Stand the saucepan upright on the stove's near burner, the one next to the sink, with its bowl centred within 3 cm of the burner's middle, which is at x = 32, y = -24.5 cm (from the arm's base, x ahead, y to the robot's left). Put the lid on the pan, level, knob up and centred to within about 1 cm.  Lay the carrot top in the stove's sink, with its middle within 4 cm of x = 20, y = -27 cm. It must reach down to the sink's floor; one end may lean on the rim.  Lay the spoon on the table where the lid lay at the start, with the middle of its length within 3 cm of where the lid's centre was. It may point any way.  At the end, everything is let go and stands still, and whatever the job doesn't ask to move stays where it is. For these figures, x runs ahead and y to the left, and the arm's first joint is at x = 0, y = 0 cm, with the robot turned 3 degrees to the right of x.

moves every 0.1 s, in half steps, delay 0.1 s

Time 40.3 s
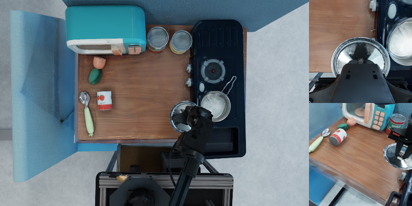C595 R535657232501600500400501502012

R562506517
R573506521500502500490
R554510510
R550510510
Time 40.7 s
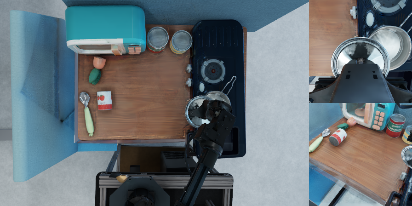C595 R546657236501600501400501502012

R555510513
R556512515
R534514505
R520524502
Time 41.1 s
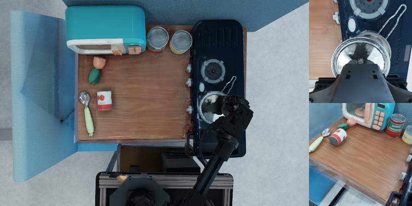C595 R555658239501600501400501502012

R514528503
R514530503
R513528501
R509520500
